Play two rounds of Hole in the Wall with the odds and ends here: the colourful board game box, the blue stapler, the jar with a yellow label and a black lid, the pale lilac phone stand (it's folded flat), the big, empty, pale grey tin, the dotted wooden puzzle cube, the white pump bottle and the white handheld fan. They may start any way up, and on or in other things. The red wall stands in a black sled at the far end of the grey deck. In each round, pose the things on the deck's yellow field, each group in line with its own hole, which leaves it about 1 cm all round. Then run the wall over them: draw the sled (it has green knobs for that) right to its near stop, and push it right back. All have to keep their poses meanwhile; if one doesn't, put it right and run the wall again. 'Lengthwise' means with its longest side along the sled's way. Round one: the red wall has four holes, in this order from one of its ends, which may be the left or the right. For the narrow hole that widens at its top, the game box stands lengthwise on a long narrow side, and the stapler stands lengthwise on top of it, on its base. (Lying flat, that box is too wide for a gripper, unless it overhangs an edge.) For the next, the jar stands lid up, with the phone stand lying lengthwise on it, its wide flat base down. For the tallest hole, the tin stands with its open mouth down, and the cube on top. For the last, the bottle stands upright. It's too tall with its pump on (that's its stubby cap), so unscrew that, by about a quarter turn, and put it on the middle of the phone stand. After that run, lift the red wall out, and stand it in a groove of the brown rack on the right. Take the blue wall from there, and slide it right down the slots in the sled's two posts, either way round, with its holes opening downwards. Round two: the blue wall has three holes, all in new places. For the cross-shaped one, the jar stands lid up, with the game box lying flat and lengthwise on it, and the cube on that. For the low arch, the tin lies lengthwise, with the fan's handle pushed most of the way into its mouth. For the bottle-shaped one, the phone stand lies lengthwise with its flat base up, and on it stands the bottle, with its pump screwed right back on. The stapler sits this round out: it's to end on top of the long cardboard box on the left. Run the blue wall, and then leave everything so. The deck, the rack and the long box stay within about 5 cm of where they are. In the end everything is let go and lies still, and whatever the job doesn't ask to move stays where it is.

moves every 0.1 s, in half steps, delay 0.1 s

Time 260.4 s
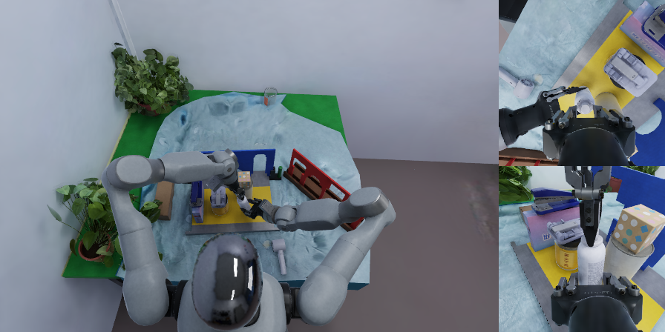C557 R493823406442562552557485581044e600713350 L490802404520598503437510577031e410678359

L500498500512550501490e512484494
L500498500510550500490e522472492
L499498502510552503490
L500498500510550503490
L500498500512550501490e523476493
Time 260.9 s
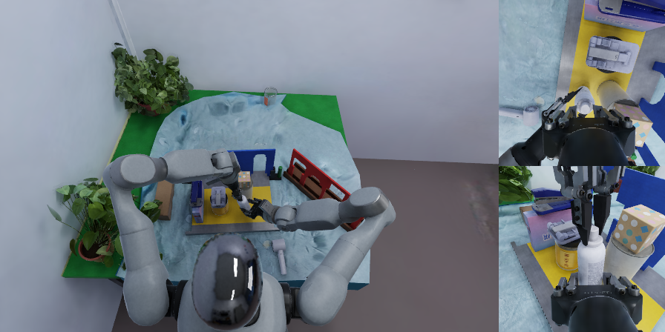C557 R493823406442562552557485581044e600713350 L490802405520598503479501598031e414675358

L500498500512552501490e521480493
L500498500513552503490
L500498500507530501490
L501498498502508501490
hold
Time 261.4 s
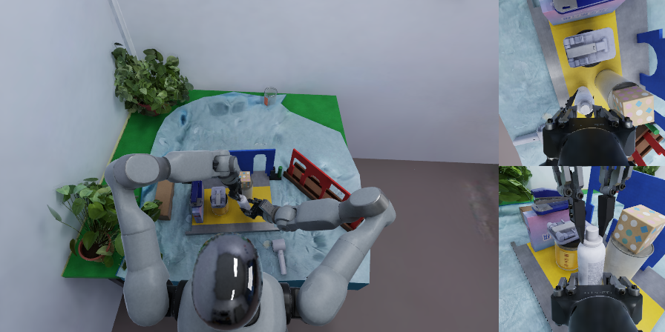C557 R493823406442562552557485581044e600713350 L490802405520598504515493599030e417672356

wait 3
L500496500
L500496500
L500492500
L498488499e478506498
R503504500 L500488500e480508500
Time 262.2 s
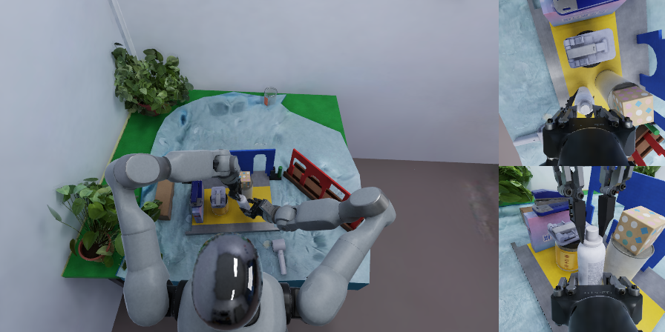C557 R492822407441562552557485581044e600713350 L490801405519598504515493599030e417671356

R506508499 L504494498
R507510498 L504498498
R507510498 L504498498
R507510498 L504496498
R506508499 L503496500
R506508499 L503496500
R506508499 L503496500
R506508499 L503496500
R506508499 L503496500
R506508499 L503498500
R506508499 L503498500
R506508499 L503498500
R506508499 L503498500500500497525
R506508499 L503498500500500497525
R506508499 L503498500500500500522
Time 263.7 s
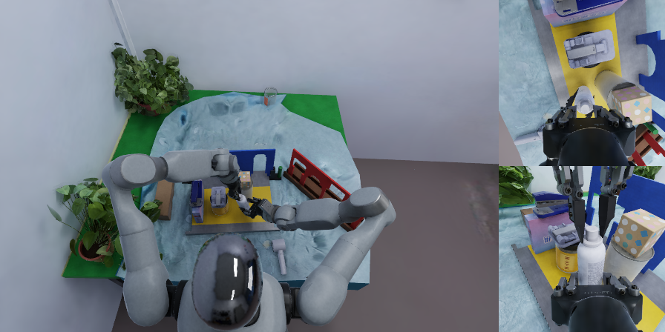C557 R493823406441562552557485581044e600713350 L490800405520598504515493599040e414672356

R497496500 L493506502500500503507
R498496503 L493506502
R498496503 L492506504
R497496500 L492508504
R497496500 L492508504
R497496500 L490498503
R497496500 L488488503
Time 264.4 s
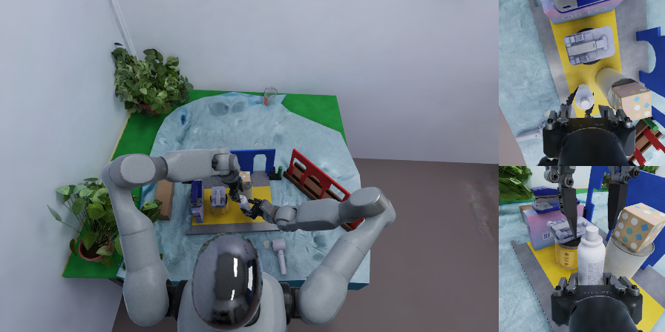C557 R493824406442563552557485581044e600713350 L491799404521598503515493599054e414672356

R497496500 L483466502
R499496502 L479452501
R510486497499508504490 L475458506502488501540
R521476496498516509490 L474472508502480501540
R541470499496524512490 L471498508500470500537
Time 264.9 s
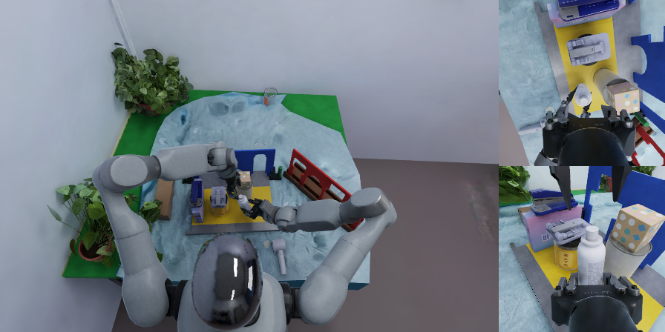C557 R494823406442562553558486580044e600713349 L489790405521598504513493599064e411667352

R554466506495530514490 L473514512500462500518
R562478521496530512490 L473524509499464502507e502494497
R564494529498526509490e541524456 L476524504499468502500e515484494
R556504528498520506490e534526463 L475518506500476503500
R547512541501516506490 L474518505500476503500
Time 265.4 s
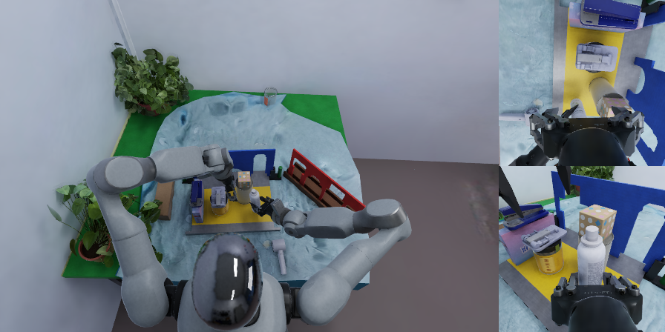C557 R508818410451558564577495563044e610715339 L485790407521597510482494598101e409665349

R537512557505510506490 L475518506500474503500e519484495
R537516564506510505490 L476520504499474502500e529478492
R531518567504508505490 L475518509500474503500
R522518570504504505490e495532506 L471518511500474503500
R522516573505504504490e494534505 L474518505500474503500
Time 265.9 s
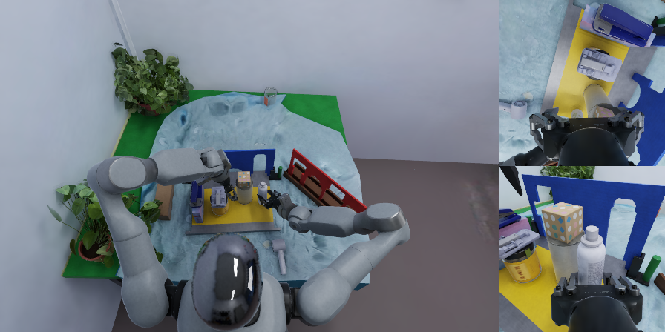C557 R515821421453555570582498557044e611720338 L482792408520597515462494592101e412663348

R522524570502506504490 L471522505499468502500e522488497
R517530569499506504490 L469524504496464502500e527488498
R510520546 L473516509499478504500
R507516521 L473516509500478503500
R500520503 L471520508500466503500
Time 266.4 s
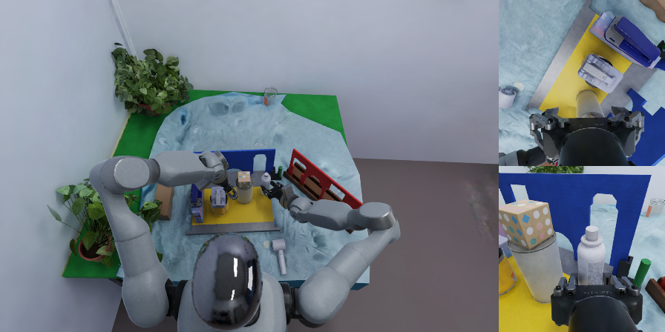C557 R520826437454552572585500553044e608727342 L478795410517597519438496579101e414661348

R498516499e500518497 L467524507499460502500
R498506499e502512497 L468526506499462502500
R501502498500500500522 L467526507499462502500
R503502500500500500522 L468526506498462503500
R503502500500500500520 L467526507498462503500e491522515
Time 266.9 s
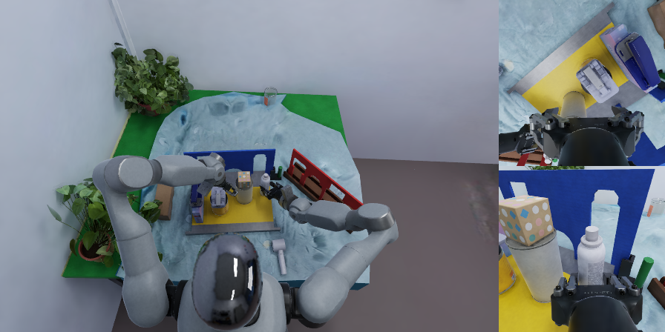C557 R519828437454552572584500554044e608729342 L474798412513596523417497556101e416662349

R504504498500500500507 L468524508499462502500e481528518
R504504498 L471522508498460499500
R504506498 L471522508500462500500
R504504498 L471520508499464502500
R504504498 L472520504498470503500e484528518
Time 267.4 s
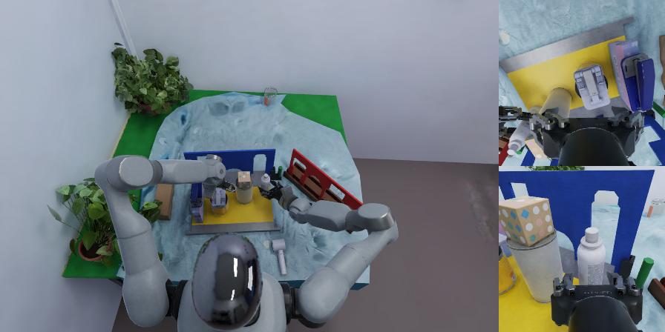C557 R519828438454551572584500554064e608729342 L469802414506596526403500524101e415665351

R504504498 L475518506498476503500e477532517
R504504498 L484514501497486500500
R504504498 L486512502499488502500
R503504500 L482512501500484503500
L480516502499482502500
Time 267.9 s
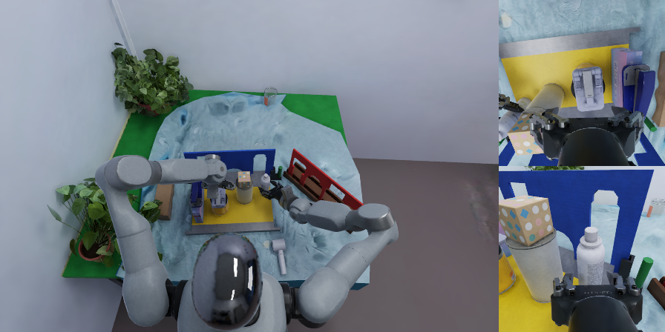C557 R519828437454551572584500554064e608729342 L466804415501597526400501503101e412670354

L482516501499482502500e489522511
L482512501498488503500e484522511
L488510496498494503500
L490508497
L491508495
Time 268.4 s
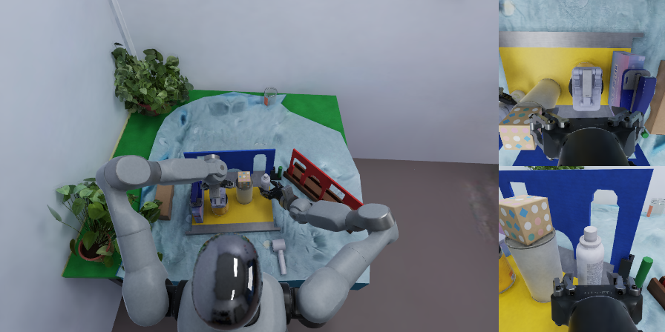C557 R519828438454551572584500554064e608729342 L464805416499597526400501492101e411673355

L489508494
L489508494
L488508496
L488508496
L488508496
L488508496
L488508496
L492508497
L497506498
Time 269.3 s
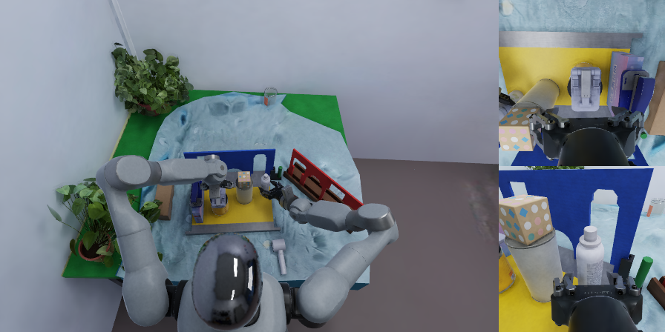C557 R519828438454551572584500554064e608729342 L464806416498597525400500492101e411673356

hold
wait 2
R505496494
R507492488
R518480473
R525470464
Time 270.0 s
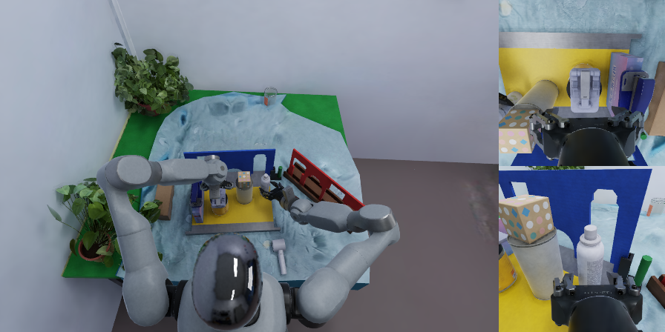C557 R520828436454552572584500554064e609729341 L463807416498597525400500492101e411673356

R531464456
R530462452 Le487508500
R523468460 L497528510e491528515
R518476471e527496458 L498554522
R509486482e518502471 L498546519
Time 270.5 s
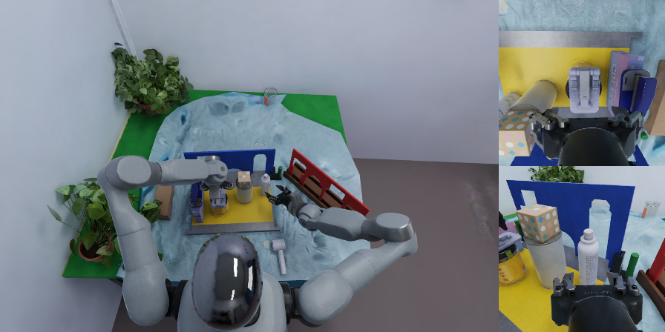C557 R527820426454552572584500554064e617724330 L463810417497597525400499493101e410676357

R505492494 L499534514
R498496499 L501534516
L499528507500502500460e494526511
L499508504501500498460e489516504
L503498502500500497460
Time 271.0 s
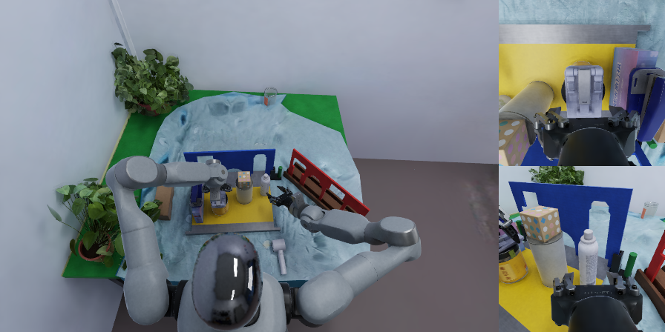C557 R528819424454552572584500554064e619724327 L462819420497597525400499493083e412683362

L503498500498500499460
L503498500500500500460
L503498500501500498460
L503498500501500498460
L503486500
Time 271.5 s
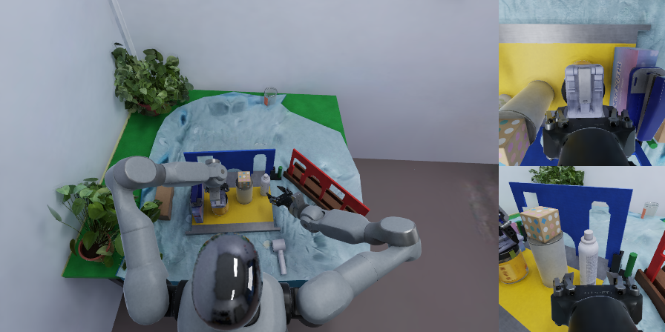C557 R528819424454552572584500554064e619724327 L462819420498597525400499493067e411683361

L503476500
L503468502
L503468502
L502472501
L502478501
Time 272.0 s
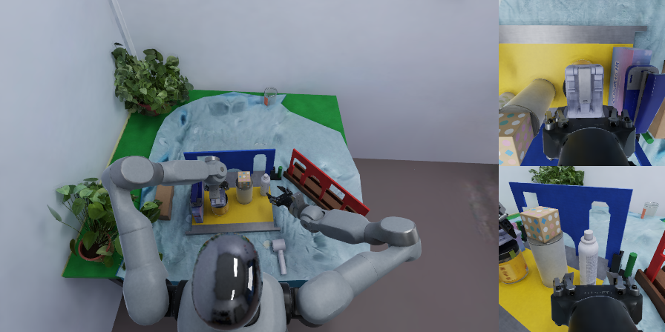C557 R528819424454551572584500554064e619724327 L462814420498597525400499493067e410681360

L502482501e488500496
L503482502e488500496
L504484501
L503484500
L502484501
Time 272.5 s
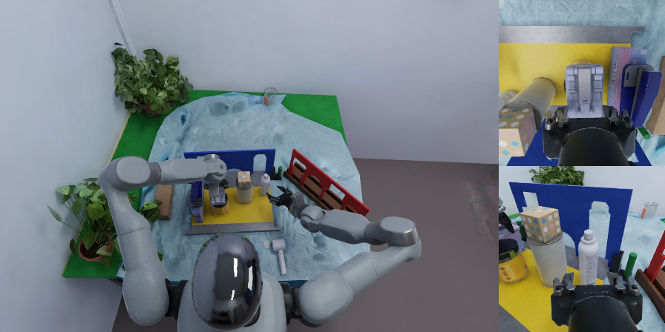C557 R528819424454551572584500554064e619724327 L462810420498597525400499493067e408680359

L503488502
L502494501
L502496501
L502496501
L502494501
L502494501
L502496501
hold
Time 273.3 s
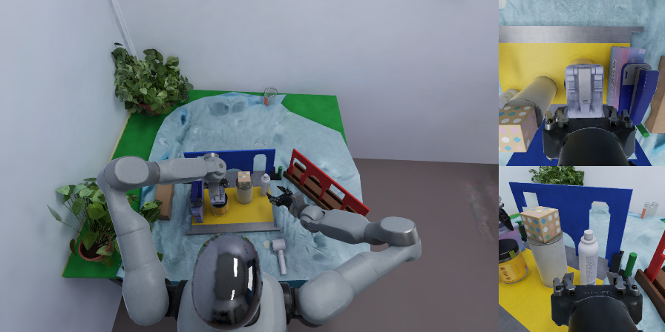C557 R528819424454551572584500554064e619724327 L463809420498597525400500493067e407679358

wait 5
R495496491492502507532 L505500496502496491490
R489492484486502515532 L508500493505492484490
R482482478480500522523 L508498486507486475490
R480480474476502527507 L515498481507484468490
R477476474475502529500 L516498477509484466490
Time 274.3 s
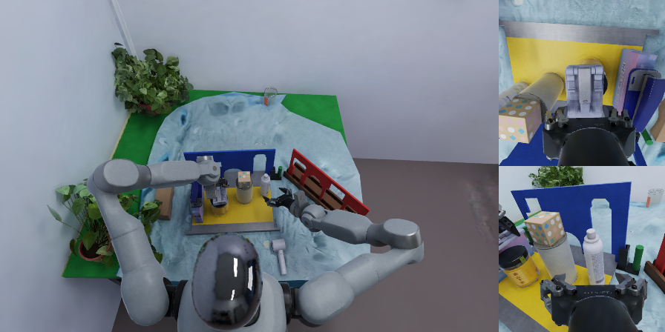C557 R525817420449554567584517552095e621723325 L465808419510595529402514486067e399681355

R476478472474502528500 L518498476509486466490
R478478473474502528500 L520498475509486466490
R476478472475502529500e511510476 L517500475509484466490e426548468
R479478471475502529500e510514477 L516502472507484465490e429554468
R480482470472502529500 L518502473507484465490
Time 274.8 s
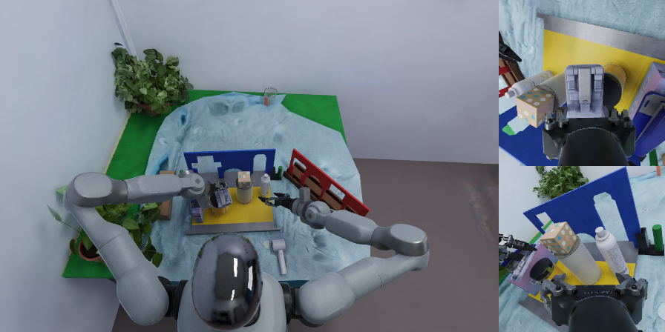C557 R519812413436554554576549542096e623723320 L469807415533585541415545475067e381689347

R479480471474502528500 L520500475509484466490
R481482472474504528500 L520500475507484465490
R479482471475504529500 L518500473507484465490
R479484471475502529500 L516498477509484466490
R482484471472502529500 L520500475509486466490
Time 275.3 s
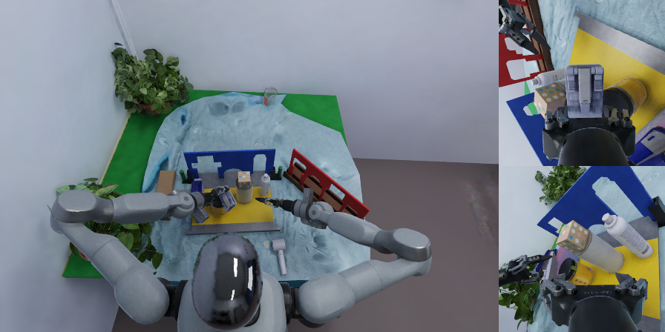C557 R513807405423547544561575525096e624725317 L473805411550567554438572468067e368702339

R484482472472504529500 L518500476507484465490
R481482472474504528500 L516500477507484465490e474568478
R478484470474502528500 L516500477509484466490e480570480
R478482470474502528500e502522491 L516500477509484466490
R480484470472502529500e502524491 L518500476507484465490
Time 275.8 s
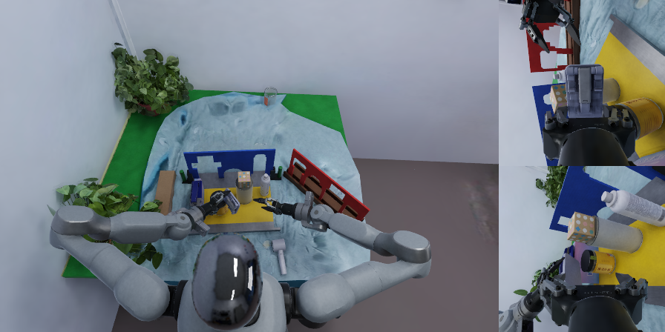C557 R508802398414537536541591505096e625727316 L477804407559547566465588469067e362716334

R482484474474502528500 L513500480506484469490
R486490479478502521500 L511502483504488475490
R488490483485502516500 L511502486504492478490
R491494488491500511500 L506504492503494490490
R490496490493500509500 L506504492502496491490
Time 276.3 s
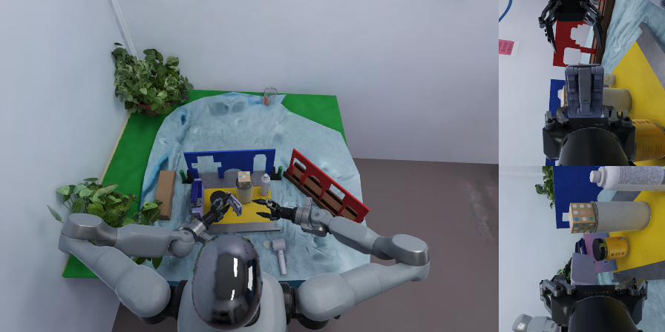C557 R504798392408524531521597485096e625730314 L481803403559527576494596472067e363729334

R490496490491502508500 L509496495503496490490
R489496489490500510500 L506504492501494488490
R490494487490500510500 L505502494503494490490
R493498489491500508500 L506502492503496490490
R491496488493500509500 L508502493503496490490
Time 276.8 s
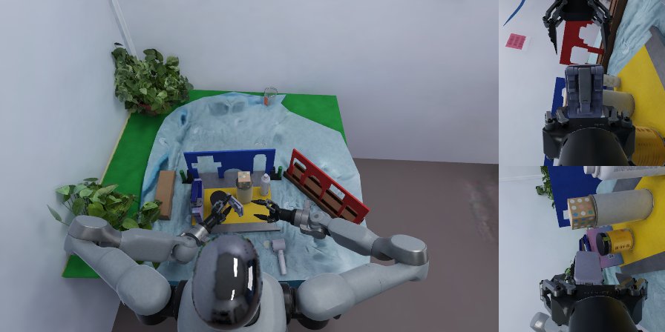C557 R503796389407519530513597478096e625731314 L482802402558519579504596474067e364734335

R493498492494500508500 L505502494502496494490
R496502495 L502504497
R498502499
hold
hold
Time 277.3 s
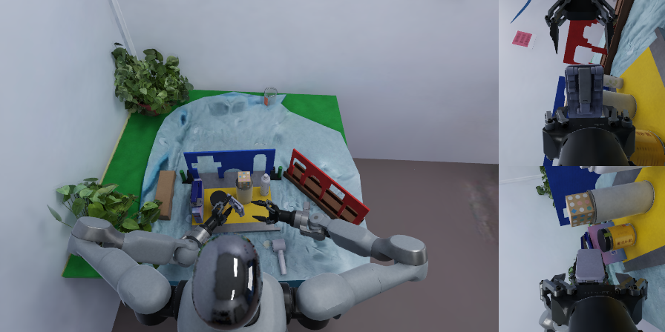C557 R502796388406517530509596475096e624732315 L483802401557516581508597475067e365738335

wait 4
R476504504
R457506507500496500500
R460504502
R471504508
R474506510
R473504509
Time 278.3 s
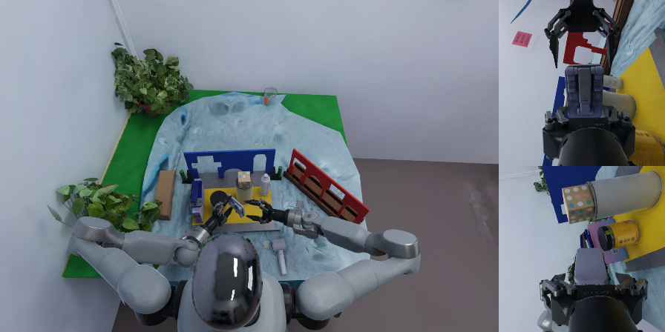C557 R495797389405517528509596474096e622734320 L483802401557516581508597475067e365738335

R478502508e492520507
R485502506e494520501
R489502504
R488502506
R488502506
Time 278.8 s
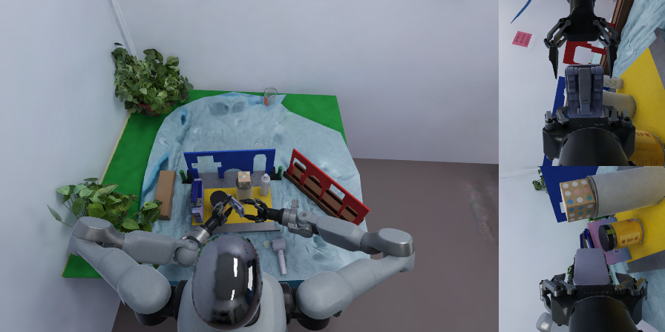C557 R489798391405516528509596474096e620738323 L483802401557516581508597475067e365738335

R488500506
R489502504
R493500502502500501460e497514498
R499500502500500500460e499512494
R500500503500500500460
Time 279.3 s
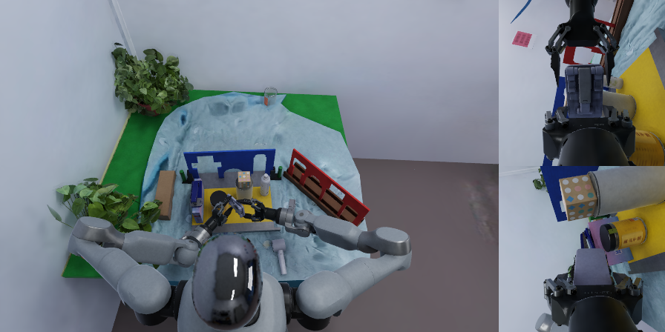C557 R487798391405516528509596475077e619739324 L483802401557516581508597475067e365738335

R502498504500500500460
R502498504500500500460
R502498504500502500460
R502498504
R502498504
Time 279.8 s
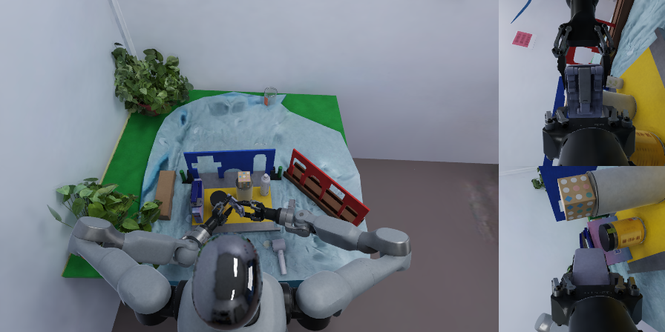C557 R487799391405516527509596474068e619740324 L483802401557516581508597475067e365738335

R503498502
R503498502
R502498504
R502498504
R503498502
R502498501
R502498504
R502498504
R502496501
R502498501
R502498504
R502498504 L500500500498500499520
R500498503 L500500500498500499520
R500498503 L500498500500500500518
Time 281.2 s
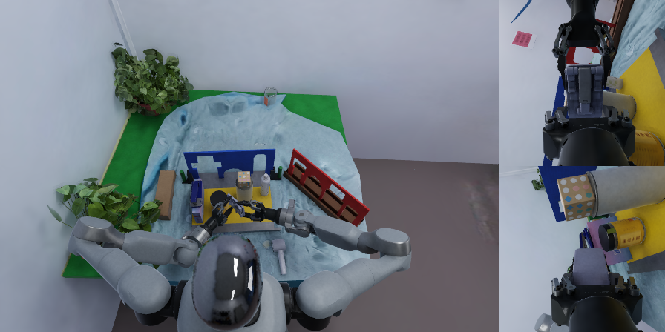C557 R487799391405516528509596474068e619740324 L483802401557516581508596475074e365738335

R502496501 L499500502500500500506
hold
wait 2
L489498489
L481494475
L469492456
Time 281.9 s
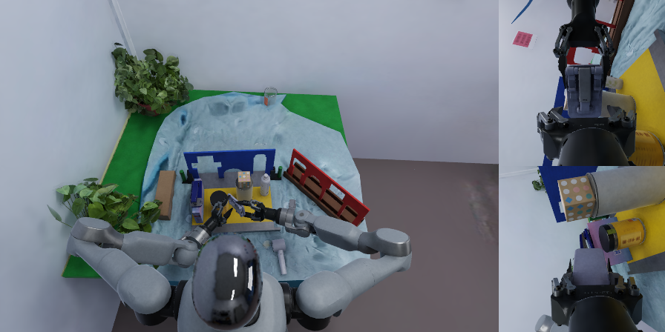C557 R487798391405516528509596474068e619740323 L482802399557516581509596475086e364737334

L463488443
L465492447
R502506501506500492490 L474492462494494495500
R504514501509502485490 L472492474489488494500
R508520503512504474490e510500480 L475494490483482489500
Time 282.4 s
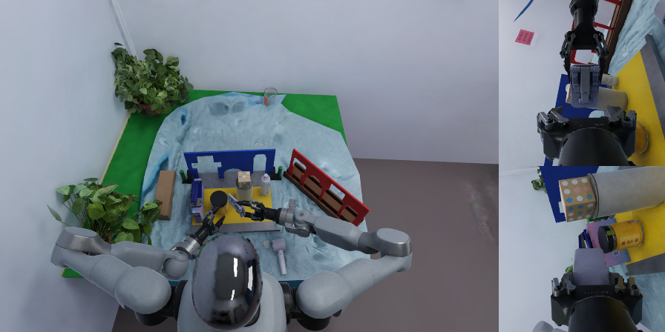C557 R487799392406519529513596477068e619739323 L473800389555517582511596473086e358734325

R510528500516504467490e512498479 L477492507478476486500e493512482
R508524503516506467490 L482490514479474484500
R504524501516504467490 L483490512479474484500
R506520499516504467490 L486492512478476486500
R511524499517506465490 L487492513478476486500
